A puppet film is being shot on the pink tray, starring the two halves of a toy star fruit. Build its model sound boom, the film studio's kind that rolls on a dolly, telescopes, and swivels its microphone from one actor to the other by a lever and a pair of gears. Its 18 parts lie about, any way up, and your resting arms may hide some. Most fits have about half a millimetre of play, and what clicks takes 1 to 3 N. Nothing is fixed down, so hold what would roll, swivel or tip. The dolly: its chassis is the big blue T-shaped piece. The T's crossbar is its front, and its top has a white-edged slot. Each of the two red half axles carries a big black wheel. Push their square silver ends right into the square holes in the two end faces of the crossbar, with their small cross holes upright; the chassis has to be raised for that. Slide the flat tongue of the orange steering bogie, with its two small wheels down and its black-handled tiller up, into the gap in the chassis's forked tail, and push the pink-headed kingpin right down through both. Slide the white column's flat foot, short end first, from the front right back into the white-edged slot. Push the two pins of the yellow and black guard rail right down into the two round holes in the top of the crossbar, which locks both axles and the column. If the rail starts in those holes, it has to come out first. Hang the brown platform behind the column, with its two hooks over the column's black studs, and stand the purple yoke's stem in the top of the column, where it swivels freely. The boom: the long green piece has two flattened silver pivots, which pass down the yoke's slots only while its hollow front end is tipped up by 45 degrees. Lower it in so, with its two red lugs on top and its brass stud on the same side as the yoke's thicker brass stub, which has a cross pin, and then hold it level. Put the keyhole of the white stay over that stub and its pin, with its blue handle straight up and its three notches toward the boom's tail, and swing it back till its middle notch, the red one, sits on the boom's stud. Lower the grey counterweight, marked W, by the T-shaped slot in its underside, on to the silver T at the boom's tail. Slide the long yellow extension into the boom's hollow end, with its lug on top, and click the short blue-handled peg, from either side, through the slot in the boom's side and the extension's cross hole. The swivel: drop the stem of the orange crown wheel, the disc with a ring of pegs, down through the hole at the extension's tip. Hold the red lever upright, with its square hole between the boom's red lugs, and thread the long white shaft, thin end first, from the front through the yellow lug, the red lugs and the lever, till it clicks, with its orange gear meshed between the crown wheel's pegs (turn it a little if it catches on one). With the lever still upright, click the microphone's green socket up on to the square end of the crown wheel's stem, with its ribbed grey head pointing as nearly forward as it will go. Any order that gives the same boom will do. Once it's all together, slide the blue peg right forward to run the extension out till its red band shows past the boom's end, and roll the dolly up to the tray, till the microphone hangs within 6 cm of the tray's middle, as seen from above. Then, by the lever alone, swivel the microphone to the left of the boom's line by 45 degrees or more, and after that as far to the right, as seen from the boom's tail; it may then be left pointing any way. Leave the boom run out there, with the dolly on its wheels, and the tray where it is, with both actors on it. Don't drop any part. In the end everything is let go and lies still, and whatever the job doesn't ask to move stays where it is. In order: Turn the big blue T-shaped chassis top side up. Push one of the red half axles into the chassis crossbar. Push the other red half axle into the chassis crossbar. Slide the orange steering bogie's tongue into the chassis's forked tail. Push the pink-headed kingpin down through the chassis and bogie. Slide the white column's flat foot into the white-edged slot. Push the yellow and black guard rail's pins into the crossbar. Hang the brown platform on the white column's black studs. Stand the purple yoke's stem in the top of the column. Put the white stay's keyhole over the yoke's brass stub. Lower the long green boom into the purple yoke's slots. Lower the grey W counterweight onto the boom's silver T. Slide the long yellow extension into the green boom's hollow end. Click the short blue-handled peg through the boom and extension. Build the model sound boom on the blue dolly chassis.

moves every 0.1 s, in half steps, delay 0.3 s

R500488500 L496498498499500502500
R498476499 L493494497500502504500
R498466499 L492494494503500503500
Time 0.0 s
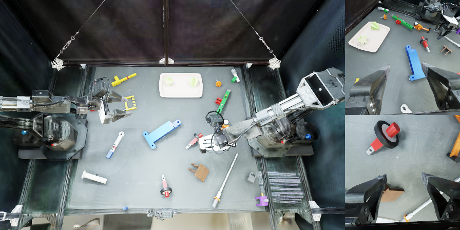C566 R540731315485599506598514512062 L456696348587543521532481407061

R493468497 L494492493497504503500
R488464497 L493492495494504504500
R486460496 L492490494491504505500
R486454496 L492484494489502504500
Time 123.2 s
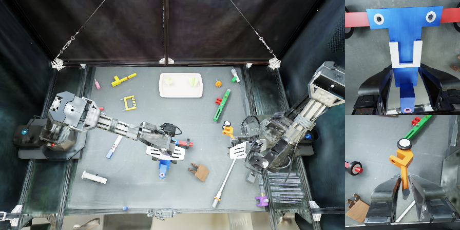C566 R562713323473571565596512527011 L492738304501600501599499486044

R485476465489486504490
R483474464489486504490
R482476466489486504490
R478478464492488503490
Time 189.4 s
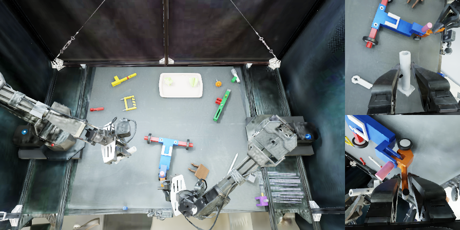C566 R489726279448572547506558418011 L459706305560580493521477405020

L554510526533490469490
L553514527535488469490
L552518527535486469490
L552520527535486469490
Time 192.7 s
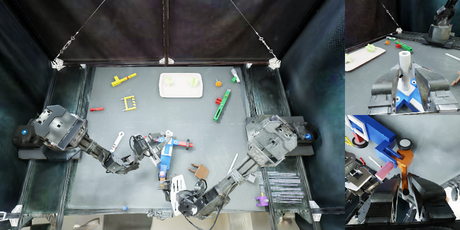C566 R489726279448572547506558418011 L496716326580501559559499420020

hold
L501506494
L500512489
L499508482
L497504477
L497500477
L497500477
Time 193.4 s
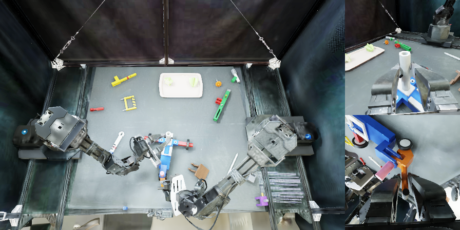C566 R489726279448572547506558418011 L496717325581501559559499419020

L496500474
L497500471
L497500471
L497500477
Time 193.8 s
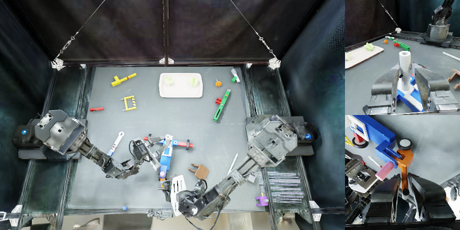C566 R489726278448572546507558418011 L495717322580500560560498420020

R498502504 L497500481
L498500484
L498500484
L498500484
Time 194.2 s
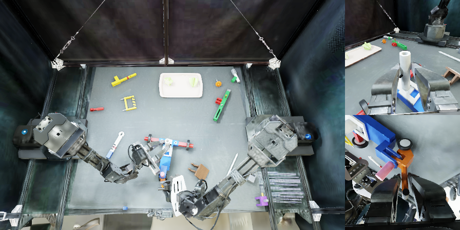C566 R489726278448572546507558418011 L495717317581500559559498419020

R498500504 L498500488
L499498493
L501500498
hold
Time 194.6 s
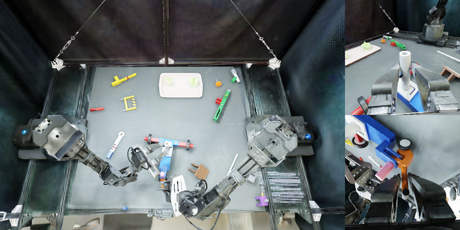C566 R489726278448572546507558418011 L494717315581500559559498419020

hold
hold
L499500497502502501514
L501500498500502500512
L501500498500500500510
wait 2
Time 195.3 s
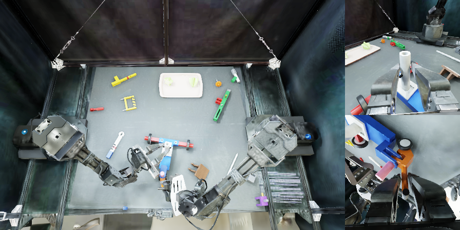C566 R489726279448572547506558418011 L494717314581500559559498419026

hold
L481502489
L463502475
L454502480
L454500491
L459500515497500507500
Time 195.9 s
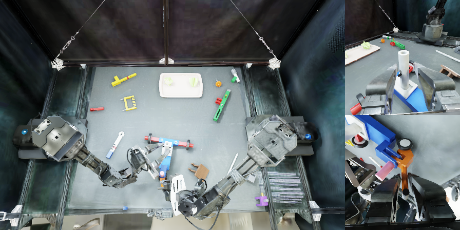C566 R489726279448572547506558418011 L493717313581500559559498419031

L463498530491502516500
L465500541484504526500
L466504548483504534500
L468506558482504538500
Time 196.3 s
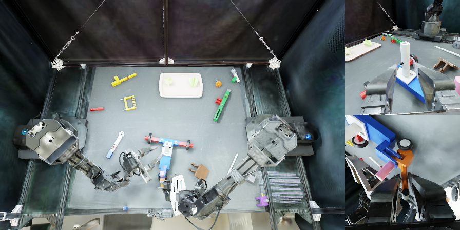C566 R489726279448572547506558418011 L487718310581502558558500419031

L469508563481502540500
L468510560480504541500
L468510560479504539500
L468512558479504539500
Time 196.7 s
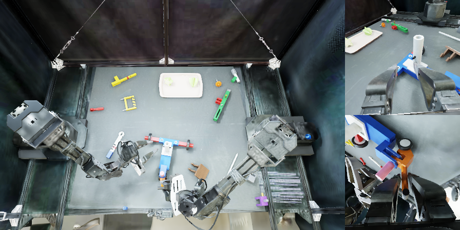C566 R489726279448572547506558418011 L481720317581525553554504416031

L468514558479502539500
L469512556479502539500
L467512556477502538500
L468512554475502537500
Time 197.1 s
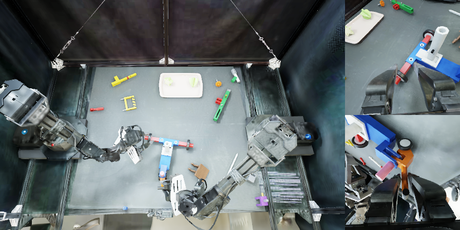C566 R489726279448572547506558418011 L476721326573550546549508413031

L471510553475500537500
L477506549474500535500
L478504547474498535500
L480502546472498534500
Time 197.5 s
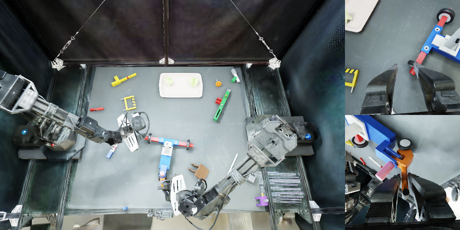C566 R489726279448572547506558419011 L470724335558572537543512410031

L480502546472498534500
L482502547475496533500
L480508546476496535500
L480508546476498535500
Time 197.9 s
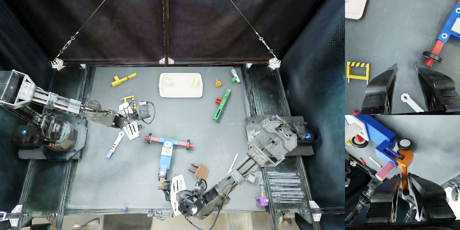C566 R489726279448572547506558418011 L464725344540588526536512407031

L478508547477498538500
L478508551478498536500
L479508550480500537500
L480506552480502537500
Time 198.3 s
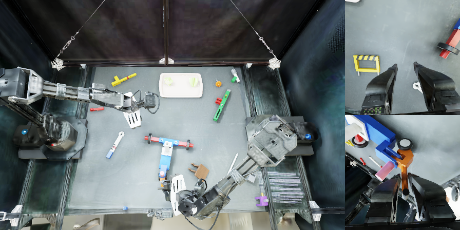C566 R489726279448572547506558418011 L459727352517597514532508406031

L480506550480502535500
L487504536488500523500
L489504530489498519500
L492502529490500518500
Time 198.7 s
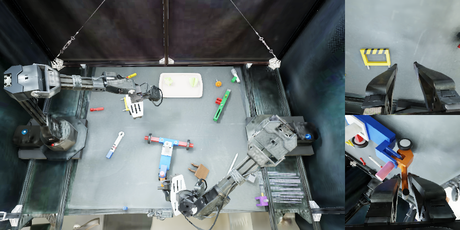C566 R489726279448572547506558418011 L454728360493600502528504404031

L491504531491500516500
L493502525493498512500
L496504520496498505500
L497504518
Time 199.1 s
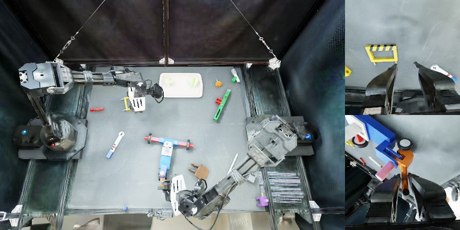C566 R489726279448572547506558418011 L452729364479598496526501403031

L498508521
L494510519
L493510517
L494508513
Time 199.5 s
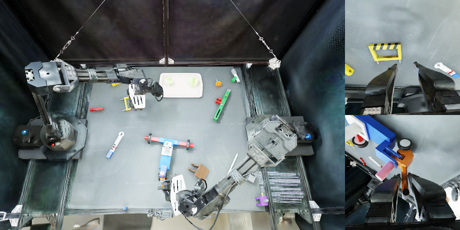C566 R489726279448572547506558418011 L450730367475597493525500403031

L494506508
L494504504
L496504505
L496504505
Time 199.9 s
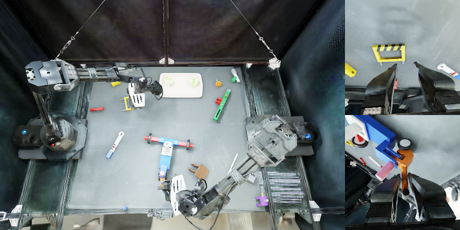C566 R489726279448572547506558418011 L450731369476597494525500403031

L497504503
L497502503
hold
hold
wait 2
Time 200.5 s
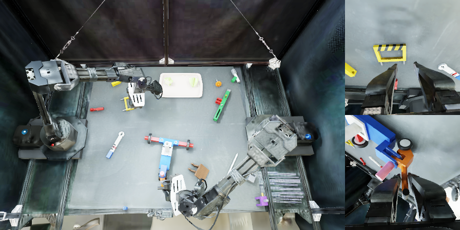C566 R489726279448572547506558418011 L450731370476597493526500403031

L494518498
L489534495
L491530496
L492528499
L492528499
L492526499
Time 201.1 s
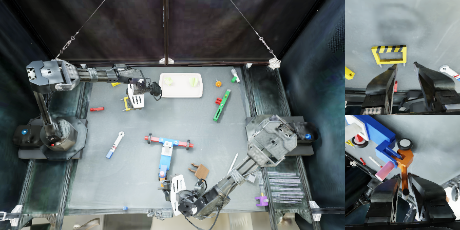C566 R489726279448572547506558418011 L448734369476597493526500403031

L494518499
L496514500
L496514498
L496516498
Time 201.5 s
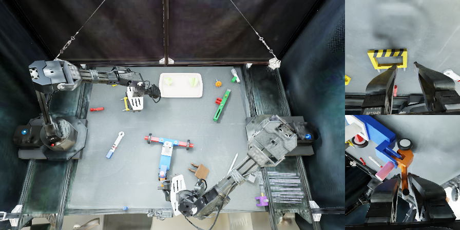C566 R489726279448572547506558418011 L447738369476597493526500404031

L494516499
L494516499
L496512500
L497506501
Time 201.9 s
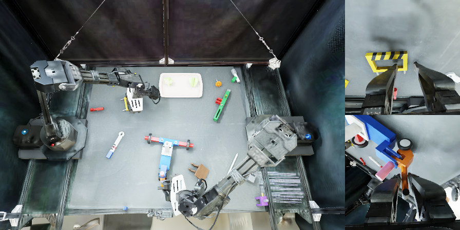C566 R489726279448572547506558418011 L447741369476597493526499403031

hold
L497504501
L497504501
hold
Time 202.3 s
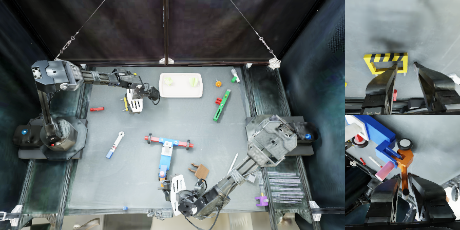C566 R489726279448572547506558418011 L446743368476597493526499403031

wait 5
L497504501
hold
hold
hold
hold
L497504501
hold
hold
L497504501
hold
L499504502
hold
hold
L497504501
hold
L499504502502498501470
L497504501502498501470
L499504502502500501483
L497504501500500500494
L497504501500500500494
L499502502502500501494
